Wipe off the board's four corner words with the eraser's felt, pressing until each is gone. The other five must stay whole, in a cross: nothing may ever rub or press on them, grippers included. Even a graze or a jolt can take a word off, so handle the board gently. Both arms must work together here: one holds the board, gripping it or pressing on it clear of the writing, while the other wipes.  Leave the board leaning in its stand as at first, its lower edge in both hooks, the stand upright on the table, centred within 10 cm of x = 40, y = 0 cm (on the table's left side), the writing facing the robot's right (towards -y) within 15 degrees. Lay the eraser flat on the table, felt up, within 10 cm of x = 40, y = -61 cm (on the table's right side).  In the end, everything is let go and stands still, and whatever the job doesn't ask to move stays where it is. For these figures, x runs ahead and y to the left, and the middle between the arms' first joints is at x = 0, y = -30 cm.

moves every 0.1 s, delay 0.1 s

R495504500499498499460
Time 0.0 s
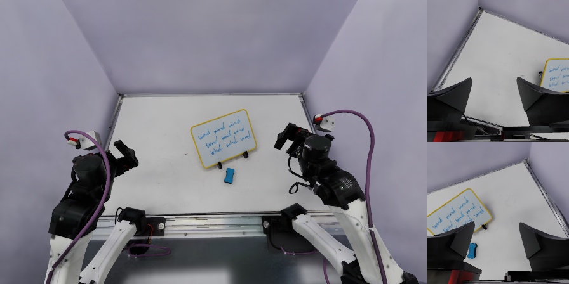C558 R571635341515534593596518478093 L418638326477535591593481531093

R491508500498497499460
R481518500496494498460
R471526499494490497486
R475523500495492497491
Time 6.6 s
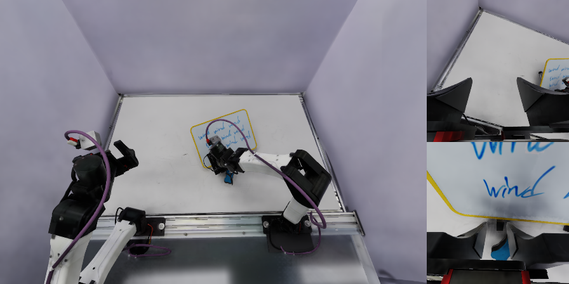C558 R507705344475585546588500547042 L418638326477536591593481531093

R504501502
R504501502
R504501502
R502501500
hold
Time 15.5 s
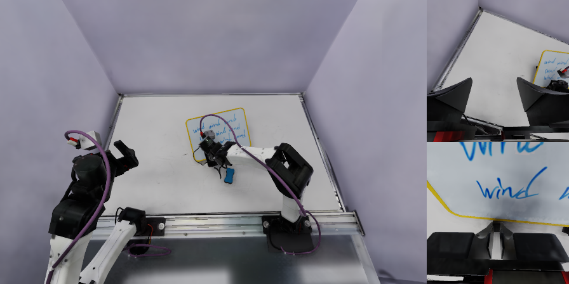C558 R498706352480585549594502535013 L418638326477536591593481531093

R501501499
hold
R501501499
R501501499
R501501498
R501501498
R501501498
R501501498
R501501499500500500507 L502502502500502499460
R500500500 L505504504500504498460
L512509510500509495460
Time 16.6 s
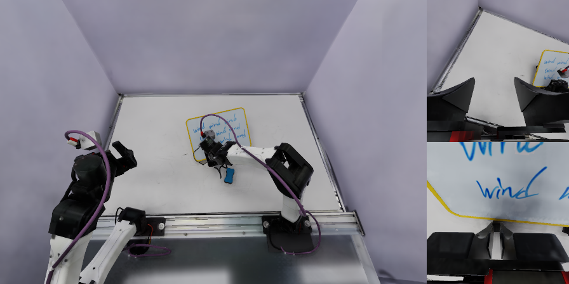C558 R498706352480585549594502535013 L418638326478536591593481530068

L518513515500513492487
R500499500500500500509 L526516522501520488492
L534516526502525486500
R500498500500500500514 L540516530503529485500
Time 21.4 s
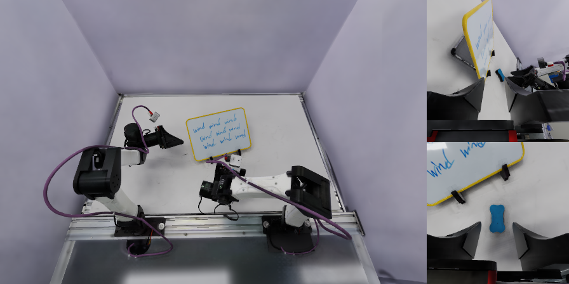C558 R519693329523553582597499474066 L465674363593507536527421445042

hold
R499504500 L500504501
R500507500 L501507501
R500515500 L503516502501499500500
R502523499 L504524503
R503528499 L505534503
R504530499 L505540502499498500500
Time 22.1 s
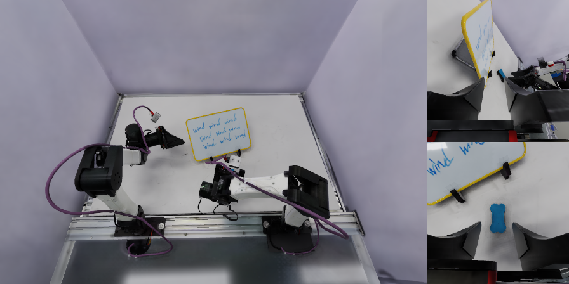C558 R518695329523553582596499474066 L466676363593506535526423442042

R502526499 L507536501
R501524500 L509530502
R501519500 L512520504
R501516500 L514514505
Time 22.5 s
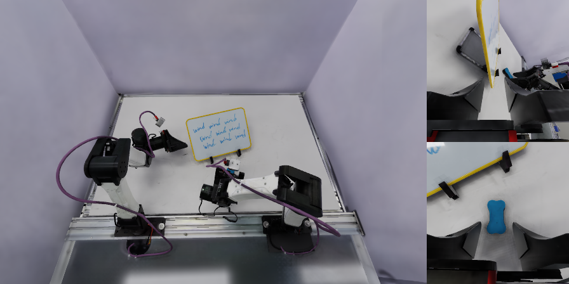C558 R519702329523553581596498474066 L469685364593506535527423442042

R502511499 L514510506
R503509499 L513508508498497500500
R505507499 L510507509498497500500
R505507499 L508506510498497499500
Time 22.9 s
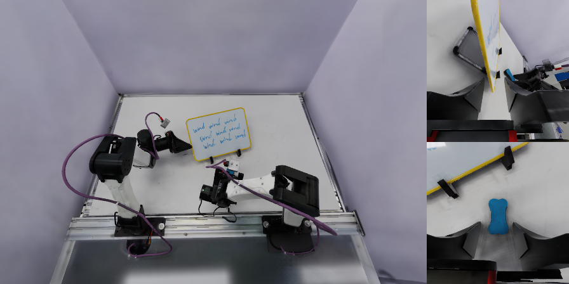C558 R518704329522553582597500474066 L473687364594506535527424441042

R506507498 L507507510498497499500
R506507498 L507507509497497499500
R505505499 L506506508497498499500
R502503499 L505504508
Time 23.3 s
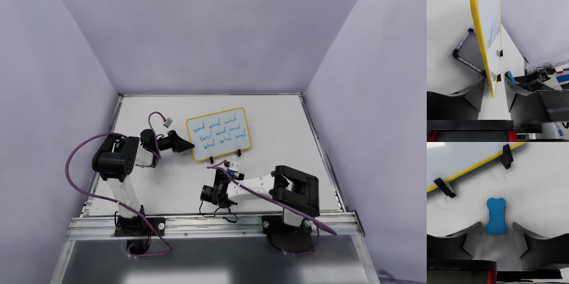C558 R519705329523553582596499474066 L476687366593506536528424442042

L504505508
L503507506497498499500
L502507504497498499500
L501507504497498499500
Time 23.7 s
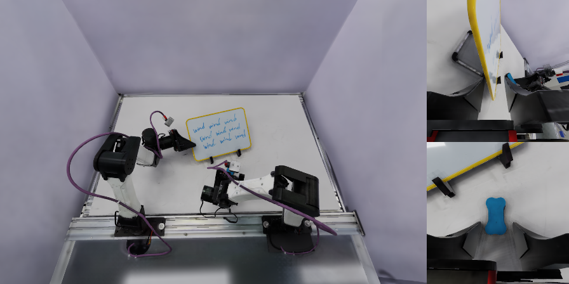C558 R519705329522553582597500474066 L477687367593506536528424441042

L500506504
L500506504
L500506503
L500506503
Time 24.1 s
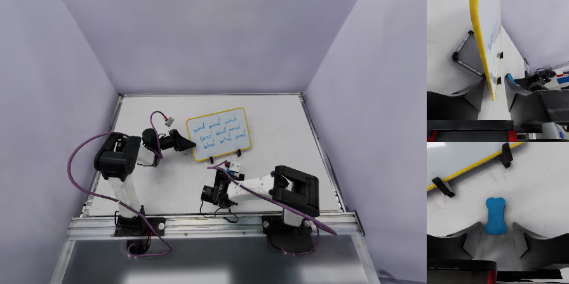C558 R519705329522553582597500474066 L478688367593506537528423442042

L500502502
L500499502
L500498501
hold
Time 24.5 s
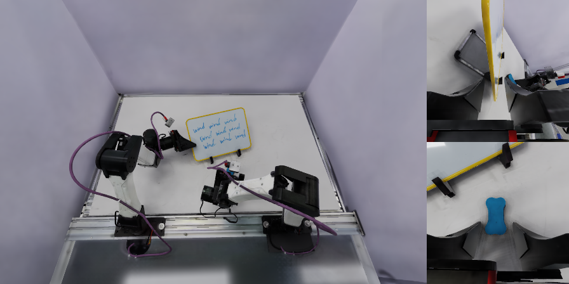C558 R519705329522553582597500474066 L478689368593506537528422444042

hold
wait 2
R500500500500500500494 L500500500500500501494
R500500500500500500494 L500500500500500501494
R500500500500500500488 L500500500500500501488
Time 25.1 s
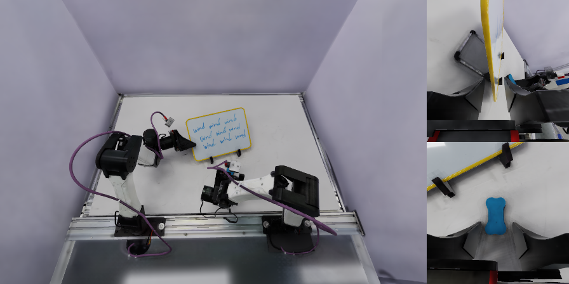C558 R519705329522553582597500474063 L478689368592506538528422444039

R500500500500500500488 L500500499500500500488
R500500500500500500488 L500500500500500500488
R500500500500500500488 L500499500501500500488
R500500500500500500488 L500499500501500500488
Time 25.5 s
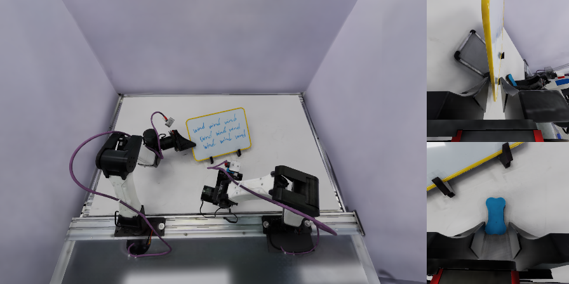C558 R519705329522553582597500474048 L478689368593506537528422444023

R500500500500500500488 L500499500501500500488
R500500500500500500488 L500499500501500500491
R500500500500500500488 L500499500501500500493
R500500500500500500488 L500499500501500500495
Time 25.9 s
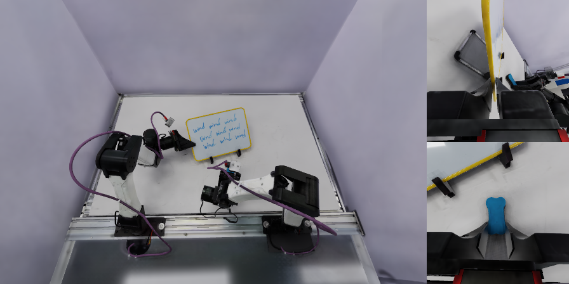C558 R519705329522553582597500474034 L478689368592506537528422444007

R500500500500500500488 L500499500501500500495
R500500500500500500494 L500499500501500500495
R500500500500500500494 L499500500500500500495
R500500500500500500494 L499500500500500500504
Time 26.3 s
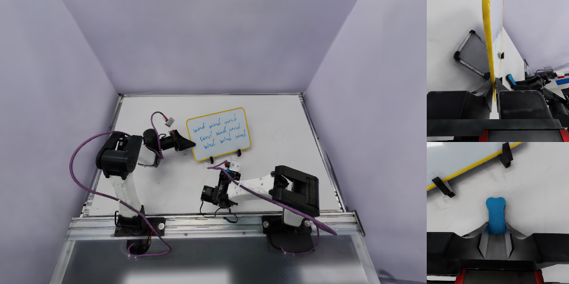C558 R519705329522553582597500474033 L478689368593506537528422444006

R500500500500500500504
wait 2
R499496500500500500490
R500491500
R499482501500498500490
R498472502500497500490
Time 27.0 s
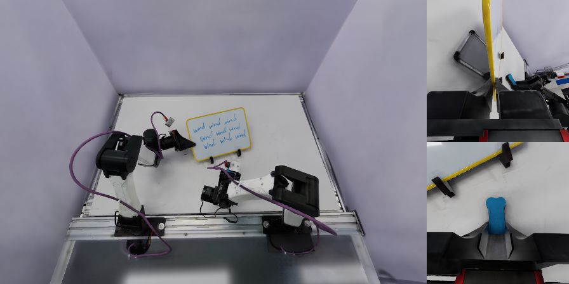C558 R520705329523553582597499474033 L478688368593506537528422444006

R495462504502492499490
R493457507503488498490
R491459510505483496490
R491464513507479494490
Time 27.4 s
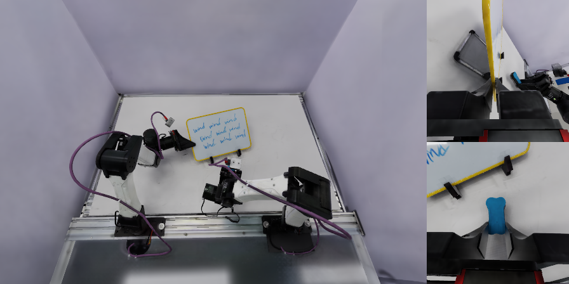C558 R519697329517553583598498481033 L478688368593506537528422444006

R492470515509476493490
R490471518511474492490
R486470520511474494490
R481468520511473495490
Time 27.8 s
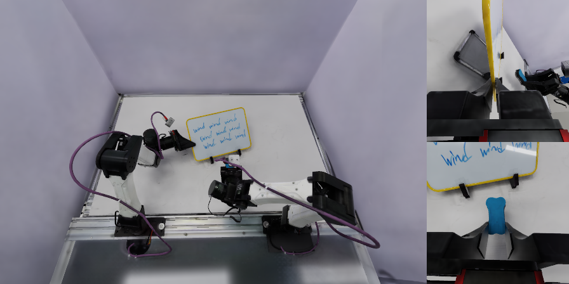C558 R520691331502548588599490503033 L478688368593506537528422444006

R479469519510472496490
R478469517510471496490
R477470517511470497490
R477470516511469497490
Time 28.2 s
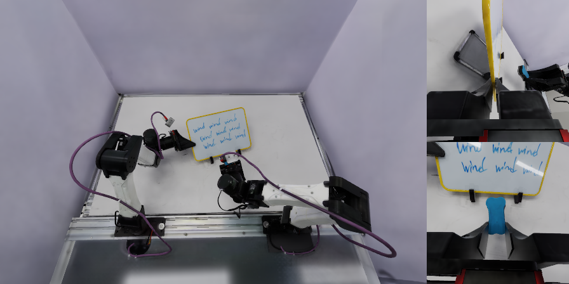C558 R518686335485543589595481526033 L478688368593506537528422443006

R477471515511469498490
R476470514511468498490
R475470513512468499490
R475472512512467499490
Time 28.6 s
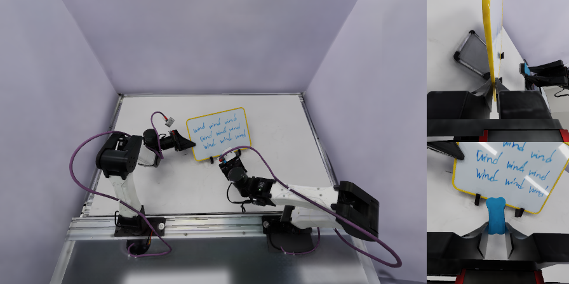C558 R516683340466540585584473547033 L478688368593506537528422443006

R476474511512467499490
R476474511512466499490
R476474510513466499490
R476474509514465500490
